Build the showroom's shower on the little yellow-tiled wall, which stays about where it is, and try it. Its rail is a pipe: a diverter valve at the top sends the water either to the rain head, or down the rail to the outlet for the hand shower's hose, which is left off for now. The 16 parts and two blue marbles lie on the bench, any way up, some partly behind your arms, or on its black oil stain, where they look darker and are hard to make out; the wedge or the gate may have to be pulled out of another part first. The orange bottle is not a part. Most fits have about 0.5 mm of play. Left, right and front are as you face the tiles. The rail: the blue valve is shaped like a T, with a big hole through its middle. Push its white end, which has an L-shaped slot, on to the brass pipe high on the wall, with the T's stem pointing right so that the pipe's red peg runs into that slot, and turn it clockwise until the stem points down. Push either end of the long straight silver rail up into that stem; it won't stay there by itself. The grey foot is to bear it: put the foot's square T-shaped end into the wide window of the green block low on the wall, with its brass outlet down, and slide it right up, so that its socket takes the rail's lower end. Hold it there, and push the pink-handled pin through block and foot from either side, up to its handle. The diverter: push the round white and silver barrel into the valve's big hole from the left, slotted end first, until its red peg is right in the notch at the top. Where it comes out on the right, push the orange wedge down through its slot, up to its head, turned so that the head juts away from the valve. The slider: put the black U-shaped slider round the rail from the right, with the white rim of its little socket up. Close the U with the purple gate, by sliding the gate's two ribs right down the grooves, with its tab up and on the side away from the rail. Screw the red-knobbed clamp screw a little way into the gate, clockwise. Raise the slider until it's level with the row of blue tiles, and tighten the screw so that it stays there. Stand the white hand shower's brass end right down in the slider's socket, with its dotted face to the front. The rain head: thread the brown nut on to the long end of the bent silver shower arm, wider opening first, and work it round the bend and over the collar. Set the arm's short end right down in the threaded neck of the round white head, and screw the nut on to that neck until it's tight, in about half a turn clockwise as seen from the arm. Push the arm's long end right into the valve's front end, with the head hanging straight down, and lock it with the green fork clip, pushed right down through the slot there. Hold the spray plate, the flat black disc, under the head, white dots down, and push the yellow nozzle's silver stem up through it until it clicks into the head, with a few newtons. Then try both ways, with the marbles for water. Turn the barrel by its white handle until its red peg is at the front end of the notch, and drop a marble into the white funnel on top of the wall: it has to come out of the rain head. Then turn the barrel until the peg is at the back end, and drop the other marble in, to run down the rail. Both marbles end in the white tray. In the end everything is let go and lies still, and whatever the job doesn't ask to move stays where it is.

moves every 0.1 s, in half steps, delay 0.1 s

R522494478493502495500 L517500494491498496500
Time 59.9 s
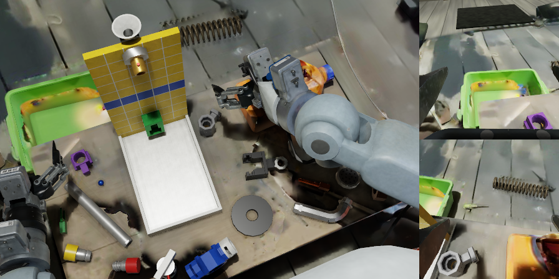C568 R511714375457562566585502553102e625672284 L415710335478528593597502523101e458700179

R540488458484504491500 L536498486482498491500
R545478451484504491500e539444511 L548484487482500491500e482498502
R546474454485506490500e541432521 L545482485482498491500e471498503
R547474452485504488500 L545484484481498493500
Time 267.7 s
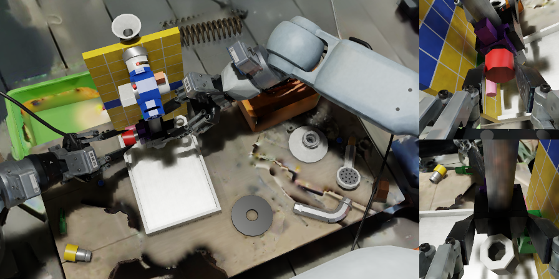C568 R475718346419551472468502595050e606666311 L462718341575542551528550418028e388653220

L499502502483500495490
L500502500490500498490
hold
hold
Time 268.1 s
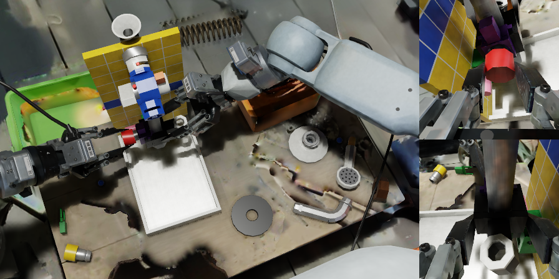C568 R474718346419551472468502595050e606666311 L462718341576545547530540413028e388653223

hold
R500496500 L500494500
R500490500 L499488502501500503490
R499486502501500503490 L499484502
R501484503502500505490 L499482502503502503490
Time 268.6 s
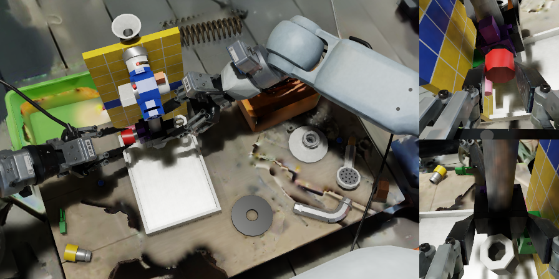C568 R474718346419551472468502595050e606666311 L461717342576546547530540413028e388652223

R502490501 L500488500
R500494500 L500494500
hold
hold
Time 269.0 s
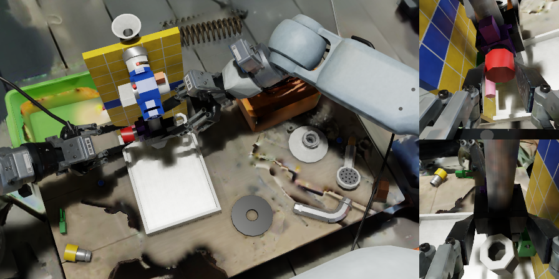C568 R474716346418550472468500595050e607666311 L461715342575546547528541413028e387651223

R500486500 L500486500
R500474500 L500474500
R499462502 L499462502
R502456501 L500456500
R502458501 L500458500
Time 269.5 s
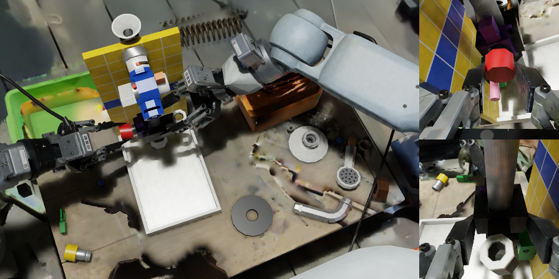C568 R474711346418550472468501595050e607665311 L461710342575547547528541413028e386650222

R500464500 L499464502
R500482500 L500480500
R500492500 L500492500
hold
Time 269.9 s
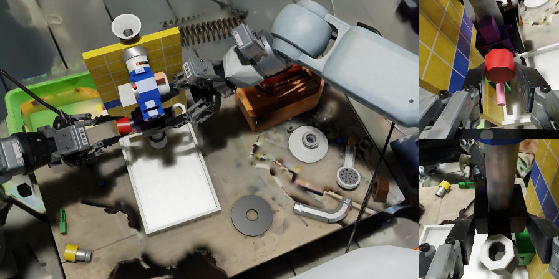C568 R474706346418550472468500595050e608663312 L461705342575547547528541413028e385648221

hold
L500500500516500504490
L500500500531498508490
L501500498535498510490
L501500498535498510490
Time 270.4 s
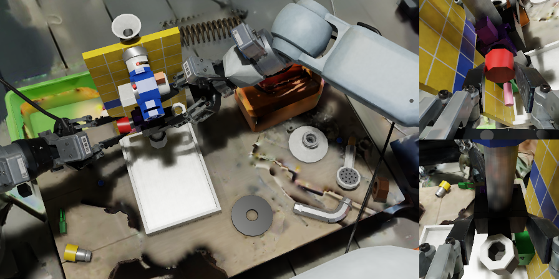C568 R474705346418550473468500595050e608663312 L461704342573542553526555421028e385648218

L501500498535500510490
L501502498534500511490
L501500498534498511490
L501500498533498509490
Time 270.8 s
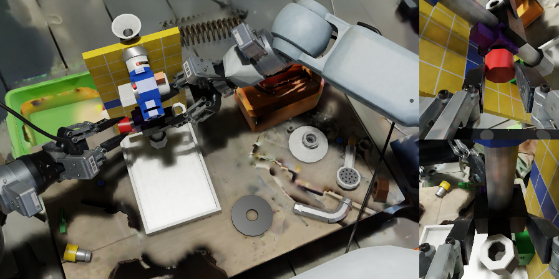C568 R474705346418550472468500595050e608663312 L462704342570533564520576438028e385649213

L501502498533500509490
L501502498534500511490
L500502500534500511490
L500504500533500509490e513530488
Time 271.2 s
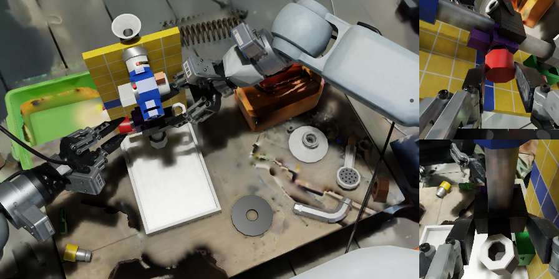C568 R474705346418550472468500595050e608663312 L462703342567521571513591461028e386652209

L500504500533500509490e514532491
L500504500535498510490
L500504500535498510490
L499504502532500511490
